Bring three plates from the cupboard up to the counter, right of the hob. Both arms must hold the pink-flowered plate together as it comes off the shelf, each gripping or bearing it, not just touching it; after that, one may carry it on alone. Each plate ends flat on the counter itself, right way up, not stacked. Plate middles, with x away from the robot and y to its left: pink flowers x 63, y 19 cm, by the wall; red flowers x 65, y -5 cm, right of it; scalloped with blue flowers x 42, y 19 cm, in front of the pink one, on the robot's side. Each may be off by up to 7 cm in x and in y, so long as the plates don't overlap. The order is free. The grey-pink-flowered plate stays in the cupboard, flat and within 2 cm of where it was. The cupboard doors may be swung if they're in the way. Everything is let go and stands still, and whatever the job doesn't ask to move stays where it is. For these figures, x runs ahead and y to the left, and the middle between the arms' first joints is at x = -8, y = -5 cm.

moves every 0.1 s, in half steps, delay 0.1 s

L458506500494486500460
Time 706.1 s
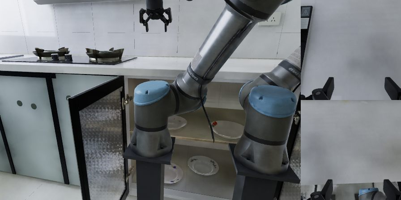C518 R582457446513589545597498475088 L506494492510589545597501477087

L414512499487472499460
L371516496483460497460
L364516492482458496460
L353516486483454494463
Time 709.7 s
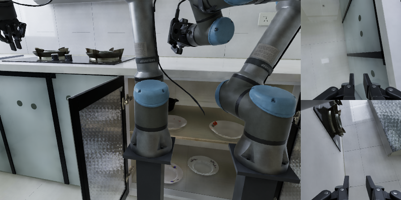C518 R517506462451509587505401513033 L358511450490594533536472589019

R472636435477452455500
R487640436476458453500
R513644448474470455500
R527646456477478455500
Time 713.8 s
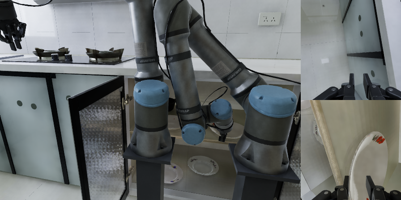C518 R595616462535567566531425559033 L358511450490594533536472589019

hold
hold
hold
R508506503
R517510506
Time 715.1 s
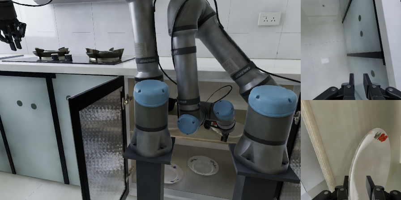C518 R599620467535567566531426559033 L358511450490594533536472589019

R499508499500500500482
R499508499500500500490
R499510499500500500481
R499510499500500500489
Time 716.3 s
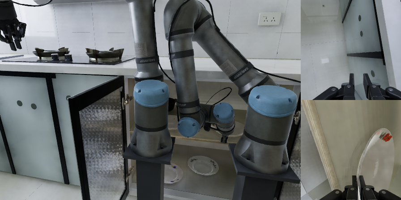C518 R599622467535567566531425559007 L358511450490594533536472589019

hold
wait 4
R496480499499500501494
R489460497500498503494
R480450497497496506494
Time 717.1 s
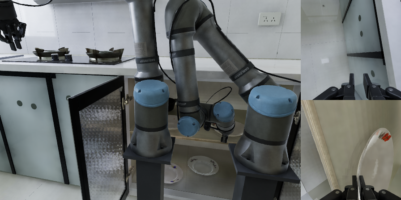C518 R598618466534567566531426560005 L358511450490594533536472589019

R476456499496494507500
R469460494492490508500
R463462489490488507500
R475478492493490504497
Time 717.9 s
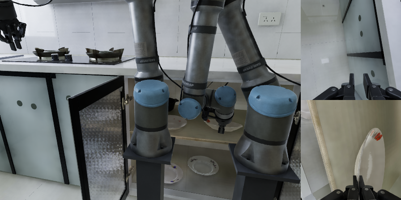C518 R591610465525573564531432566004 L358511450490594533536472589019

hold
R477490489493496504497
R456482476486490509497
R431472459477482514497
R425470453475476514497
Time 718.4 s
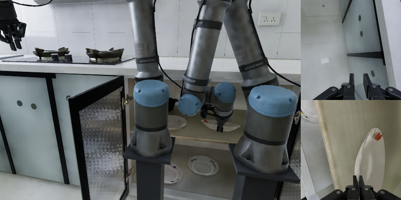C518 R583607460516580558529440575004 L358511450490594533536472589019

R416462436467468516497
R412460424463462514497
R411450405460456511497
R415448393459452507497
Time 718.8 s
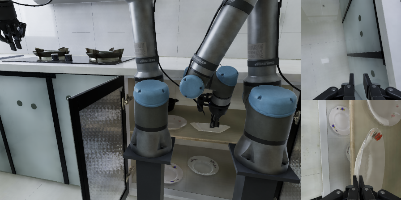C518 R569600448500591542516459590004 L358511450490594533536472589019

R422428388459458507497
R428414391459466507497
R439388411462486507497
R448374425465502507497
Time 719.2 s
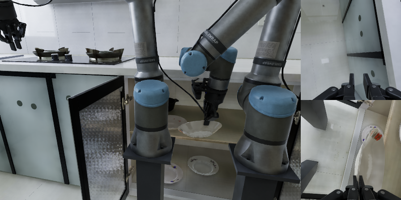C518 R556585428489598516495484599004 L358511450490594533536472589019

R458356446467518507497
R465352456470526507497
R473346470473530510497
R476346476477530511497
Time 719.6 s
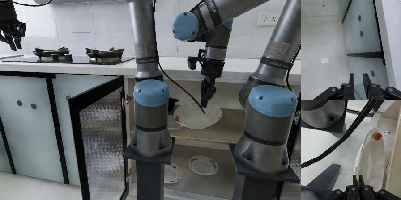C518 R550558419486599498510503599004 L358511450490594533536472589019

R476344484482526516497
R473344487483522517497
R470344496489516523497
R467342499494510528497
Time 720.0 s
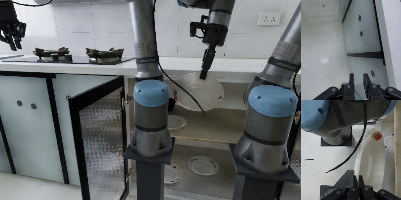C518 R544526417472596490524517596004 L358511450490594533536472589019

R467344510504502535497
R467344516510498538497
R475354545521496535497
R480362568531498531497
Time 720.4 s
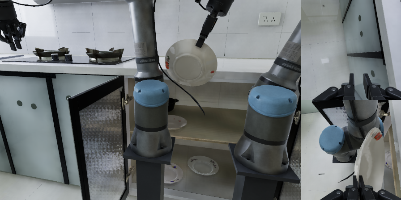C518 R539498422451587498519513597004 L358511450490594533536472589019

R497404610542504517497
R509438636547510504497
R523480658545514489497
R528494658542516483497
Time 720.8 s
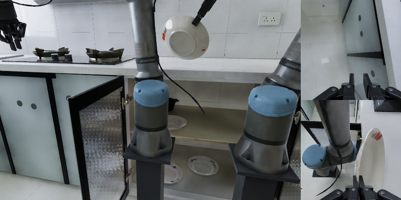C518 R541487443449583522524489597004 L358511450490594533536472589019

R537512658538516476497
R540516656537516475497
R547524654532516470497
R548528653530516470497
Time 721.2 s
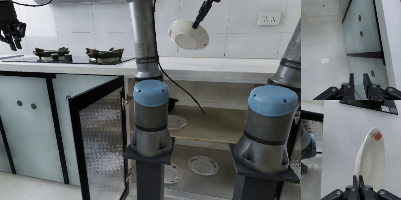C518 R548490471467582546529463588004 L358511450490594533536472589019

R554532650527516467497
R555532648527516467497
R560534644524516467497
R562536644523516469497
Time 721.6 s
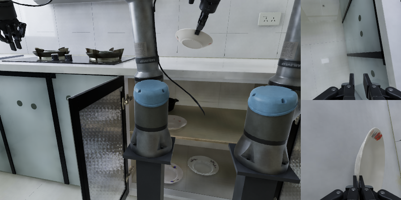C518 R558496499489578562527443577004 L358511450490594533536472589019

R567538640521516470497
R569540637521516470497
R569538629520516472497
R571538624518516473497
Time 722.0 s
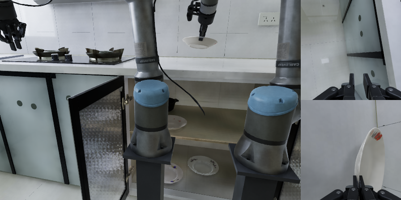C518 R571504524510569572522428566004 L358511450490594533536472589019

R565540607516514479497
R561546595513514484497
R540558559508508492497
R521570533504506496497
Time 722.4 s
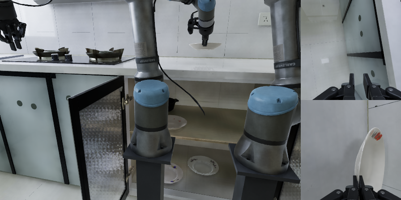C518 R582514541524561576519421558004 L358511450490594533536472589019

R507566507
R504552504
R501536501
R500532503
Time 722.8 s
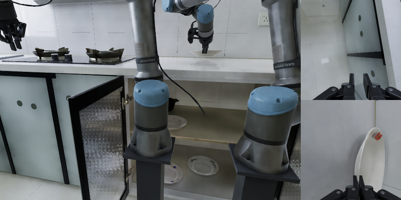C518 R583522542525560576519420557004 L358511450490594533536472589019

R499520501
R499510501
R499502501500500500525
R499502501500500500525
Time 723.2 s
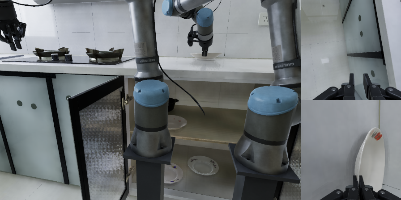C518 R583524542525561576519420557011 L358511450490594533536472589019

R499502501500500500525
R499500501500500500512
hold
hold
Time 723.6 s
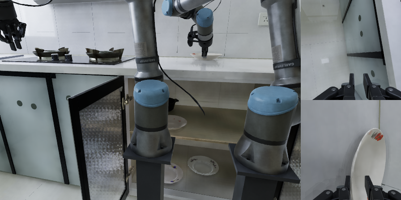C518 R583524542525560576519420557029 L358511450490594533536472589019

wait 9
R494492475501498499500 L538500524486504494500
R486484449 L575502547472508489500
R480454438 L610500568459512484500
R483432446 L617498569456514487500
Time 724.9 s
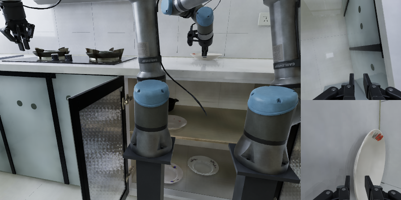C518 R580522535525560576518420557029 L369512456497598519538483591019

R511428463501504501500 L629494572453520490500
R540438474501508501500 L634492572450524493500
R581464490501516501500 L639488568451526499500
R602482494500520500500 L640488566449528503500
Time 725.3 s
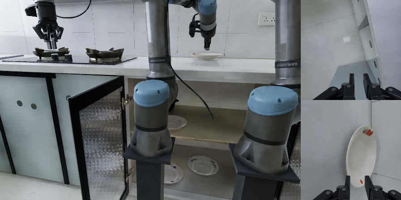C518 R588510530529560575522420556029 L397511471502599484552513584019

R613498494500520500500 L641484562452530509500
R606500493500520500500 L643482561455534511500
R565500494500512500500 L643476555460536517500
R528498497 L646474552462538521500
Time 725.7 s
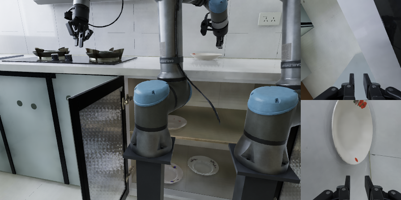C518 R604510529537560571528420553029 L423508482488590458566539564019

L646466544472536528500
L647462539479536530500
L647450522494534534500
L647444514506532534500
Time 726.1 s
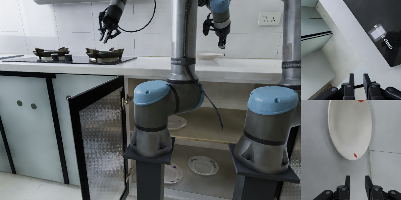C518 R604510529537560571527420553029 L447502488464580453569557545019

L641436489528518531500
L633432474544508524500
L613438455558492513500
L598446448564484504500
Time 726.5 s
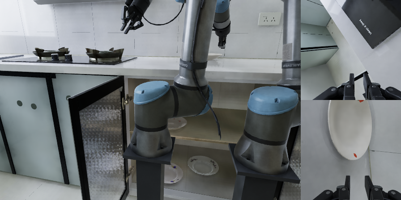C518 R604510529537560571527420553029 L474489483448583478562554558019

L582460441565476494500
L578466439565474491500
L575478436564474484500
L575482436564474482500
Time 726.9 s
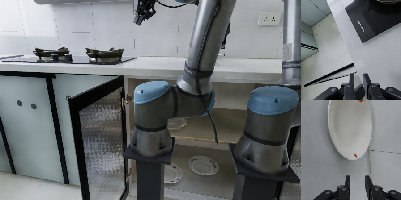C518 R604510529537560571527420553029 L486483473454589503553525581019

L579492435562474477500
L581496436561474476500
L585504435558478473500
L585506435558480470500
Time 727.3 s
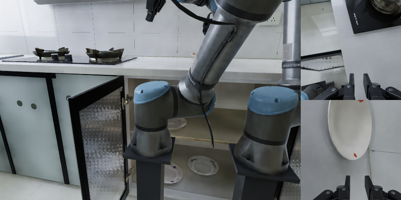C518 R605510529537560571527420553029 L501482461465588531540484590019

L588510435558482467500
L588510435559484466500
L590514438558488465500
L592516436559490463500
